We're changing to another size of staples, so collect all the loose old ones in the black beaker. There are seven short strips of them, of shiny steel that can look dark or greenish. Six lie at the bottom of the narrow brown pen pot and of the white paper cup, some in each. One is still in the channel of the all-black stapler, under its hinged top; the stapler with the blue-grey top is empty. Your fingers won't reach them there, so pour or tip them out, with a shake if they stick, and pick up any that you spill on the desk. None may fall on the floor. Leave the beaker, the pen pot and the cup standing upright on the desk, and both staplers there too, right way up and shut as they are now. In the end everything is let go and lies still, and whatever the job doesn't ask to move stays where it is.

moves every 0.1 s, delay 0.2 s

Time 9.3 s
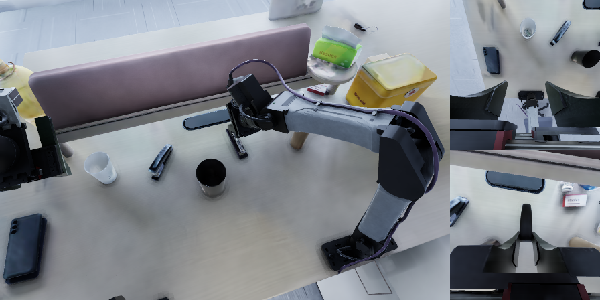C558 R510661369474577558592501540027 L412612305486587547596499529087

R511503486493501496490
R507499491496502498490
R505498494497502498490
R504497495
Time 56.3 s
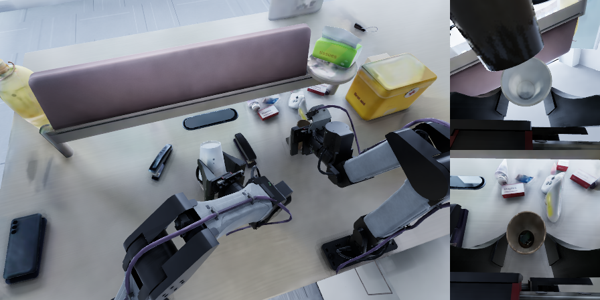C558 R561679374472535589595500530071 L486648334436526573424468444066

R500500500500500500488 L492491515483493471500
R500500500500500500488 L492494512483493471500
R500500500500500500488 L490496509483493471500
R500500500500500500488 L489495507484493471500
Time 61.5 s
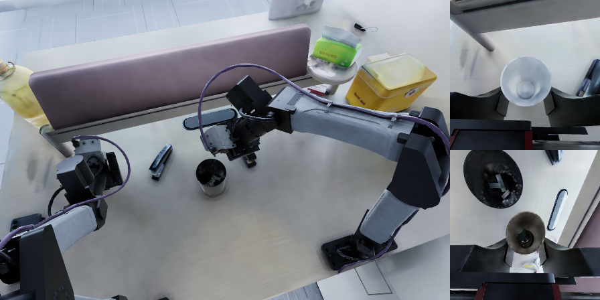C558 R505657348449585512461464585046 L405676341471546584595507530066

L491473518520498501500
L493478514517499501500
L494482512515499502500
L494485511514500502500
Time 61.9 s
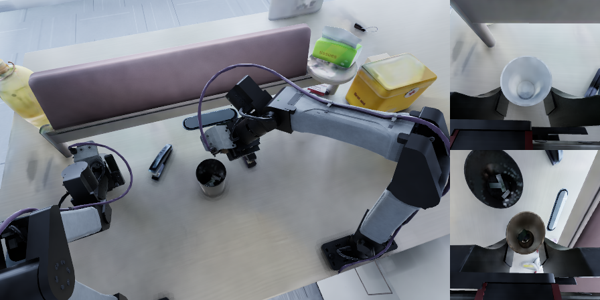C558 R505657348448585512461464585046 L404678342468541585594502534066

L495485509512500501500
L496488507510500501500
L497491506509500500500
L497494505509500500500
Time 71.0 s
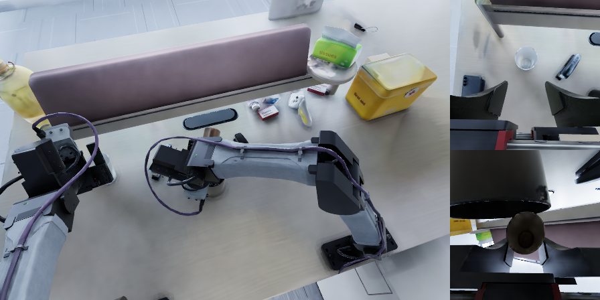C558 R490657350502578562403486521046 L409650326473562574594499535086

R526493501480512513500
R526495500481512513500
R527496498481513514500
R527495497481513515500
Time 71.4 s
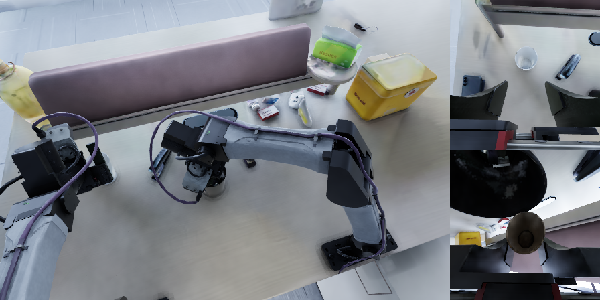C558 R492658351493589546409476534046 L409650326473562574594499535086

R527495495482514515500
R525496495482514516500
R522497494483515517500
R521496494483515518500
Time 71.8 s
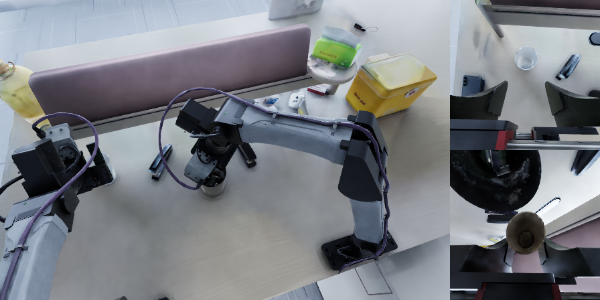C558 R497657352483594530419469549046 L409650326473562574594499535086

R519496493484516518500
R516495493485516519500
R515496491485516520500
R514496491486517521500
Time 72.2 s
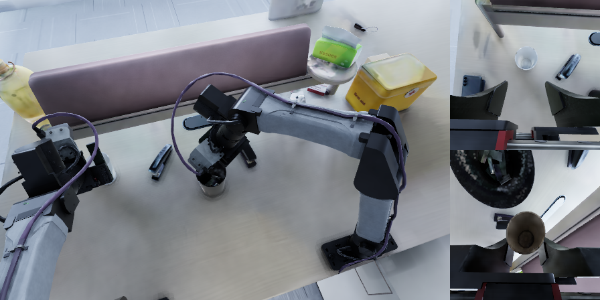C558 R501657351470593519433465565046 L409650326473562574594499535086

R512495491486517521500
R509494492487518522500
R506494494491513516500
R505494496494509510500
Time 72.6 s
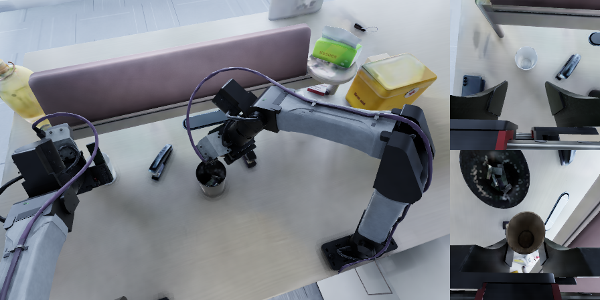C558 R504658349455588513451464579046 L409650326473562574594499535086

R503493498497505506500
R506495498498504503500
R509496498499503502500
R510496498499503501500
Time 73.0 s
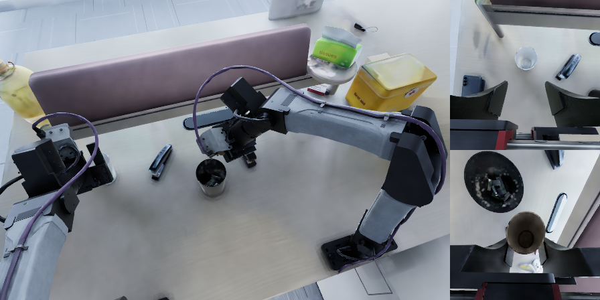C558 R502658348449585511458463583046 L409650326473562574594499535086

R509496499
R506497500
R504500499
R502503498
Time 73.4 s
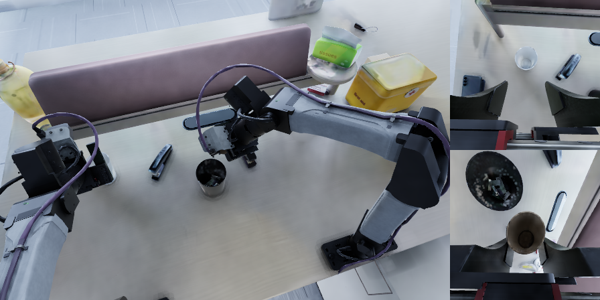C558 R504656348448584513460463584046 L409650326473562574594499535086

R502502499
R501502499
hold
hold
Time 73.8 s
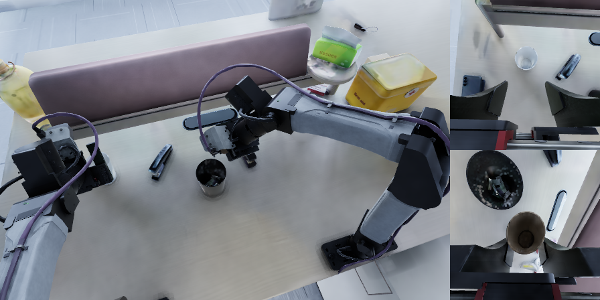C558 R504656348448584512461463584046 L409650326473562574594499535086

R510497500500506504500
R519493500499513508500
R526488507500519513500
R523482516502521516500
R519484521502522518500
R518489522502522518500
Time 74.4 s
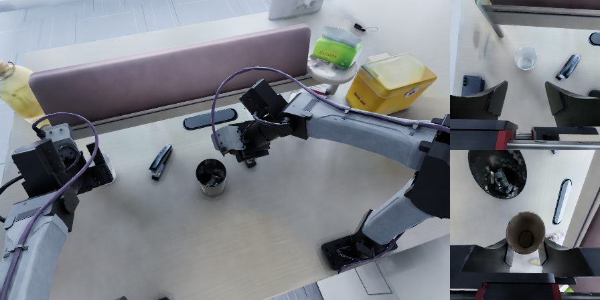C558 R514655347445581519477463590046 L409650326473562574594499535086

R518493521501522518500
R518492522502522518500
R518490523503521518500
R518489524503521519500
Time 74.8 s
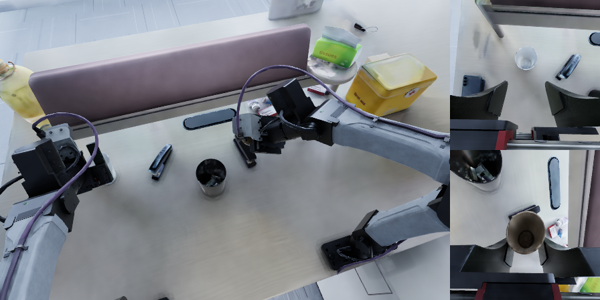C558 R524655352441574533504462592046 L409650326473562574594500535086

R518490524504521519500
R519490524504522519500
R519490524504521519500
R520489526504522518500
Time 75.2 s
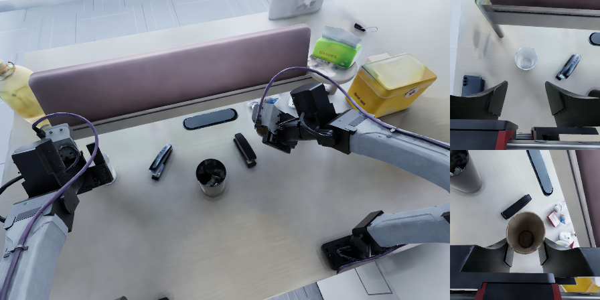C558 R534656356440565547531465588046 L409650326473562574594500535086

R520489527505522518500
R520489526505522518500
R522490526506522518500
R524490527506523518500
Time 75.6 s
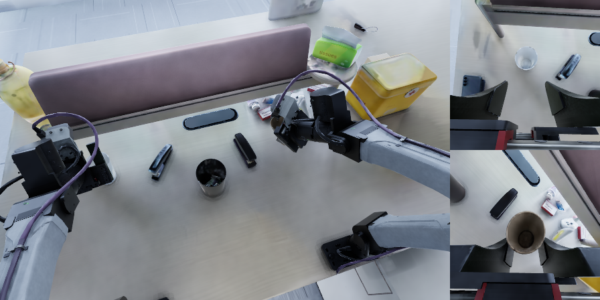C558 R542658361443557559555472579046 L409650326473562574594500535086

R525491528506523517500
R526492528507524517500
R525495527507524517500
R525499527507525516500
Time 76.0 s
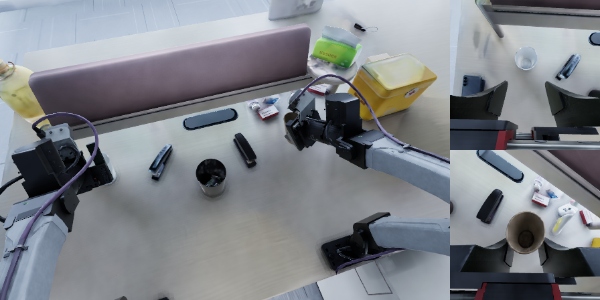C558 R551660366450550571574482565046 L409650326473562574594500535086

R522504526507525516500
R519510525507526516500
R514517521506522513500
R510516520507519511500
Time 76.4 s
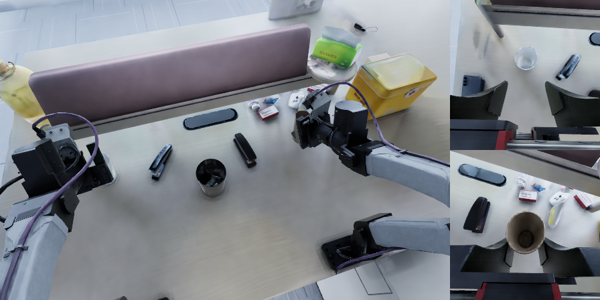C558 R558665369460544581588494547046 L409650326473562574594500535086

R507504519508514508500
R504499518509510505500
R502498517510506503500
R502500514508505502500
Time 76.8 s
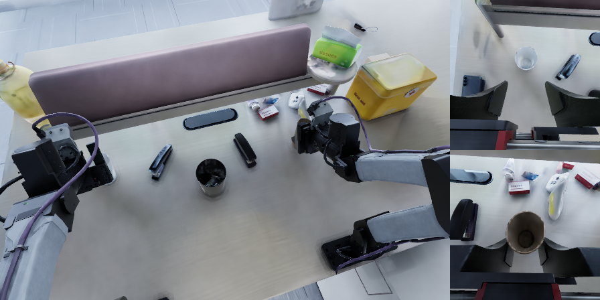C558 R560673370468542585594501535046 L409650326473562574594500535086

R502504510506504501500
R502501510506504501500
R502502511506504500500
R502501510506504500500
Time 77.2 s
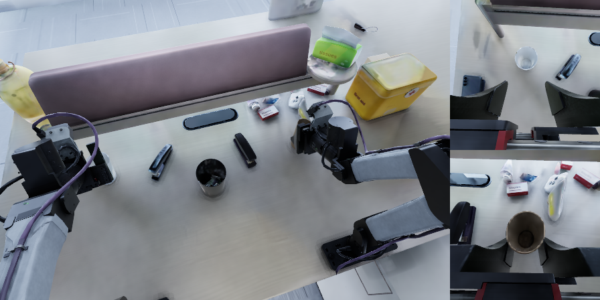C558 R560676371468540586594502534046 L409650326473562574594500535086

R502501509505503500500
R502501509505503500500
R502503508505503500500
R502504507504503500500
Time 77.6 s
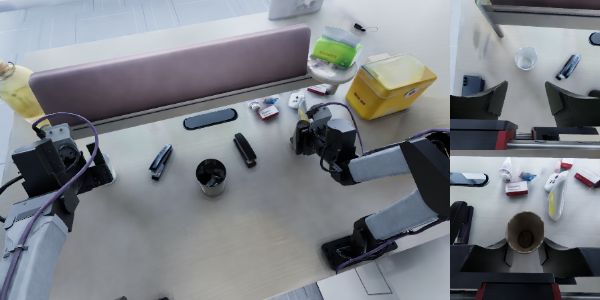C558 R560678372469539587594501533046 L409650326473562574594500535086

R502502507504503500500
R502499507504503500500
R502499506504503500500
R502499506503503500500
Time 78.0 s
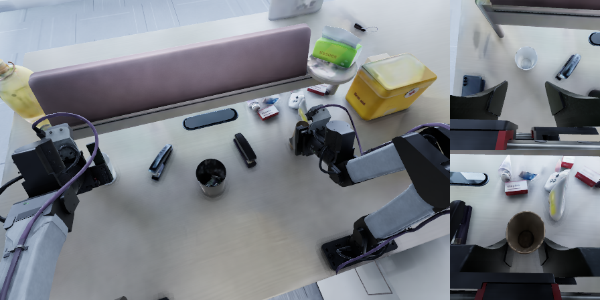C558 R560679372469538587594501533046 L409650326473562574594500535086

R502499506503503500500
R502499506503503499500
R502499506503503499500
R503499504502502499500
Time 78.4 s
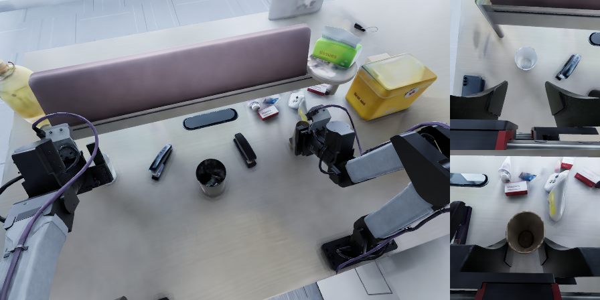C558 R560679373469537588595501533046 L409650326473562574594500535086

R501499503
hold
hold
hold
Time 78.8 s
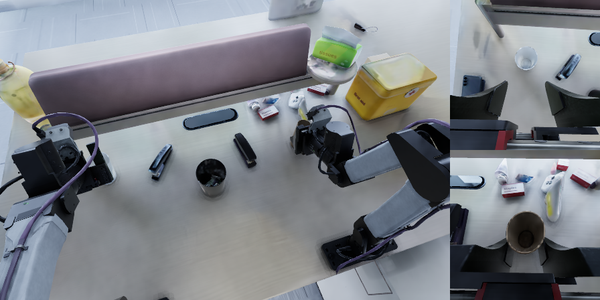C558 R561679374472536589595500530046 L409650326473562574594500535086

hold
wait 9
R499499500500500500540
R499499501500500500540
R500499500500500500526
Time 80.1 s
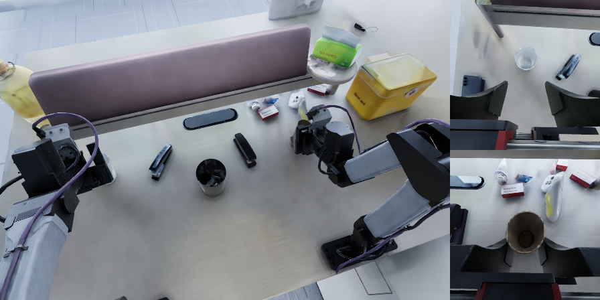C558 R561679374472536589595500530059 L409650326473562574594500535086

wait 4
R503499495
R504497490
R507495482
R509495474
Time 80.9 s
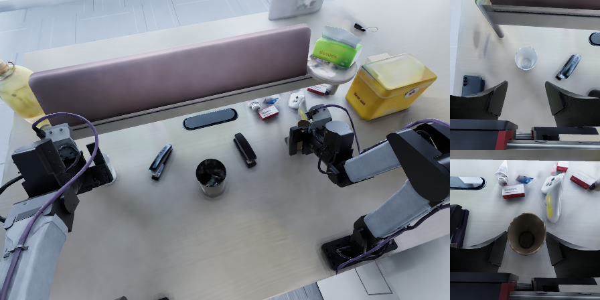C558 R561678374471535589595500531085 L409650326473562574594500535086

R511495469495500499500
R512495467492500498500
R511490469488500496500
R510491469482500494500
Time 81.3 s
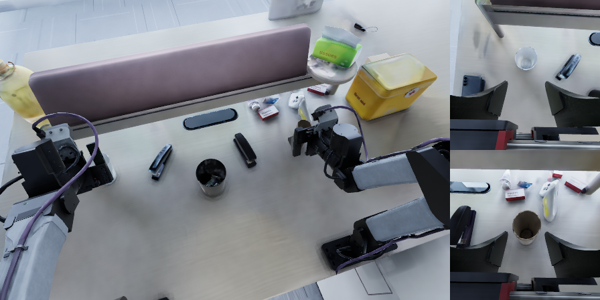C558 R562670369471530591595500531085 L409650326473562574594500535086

R509493471477500493500
R509490474476500492500
R510493471475500492500
R512495467474500492500
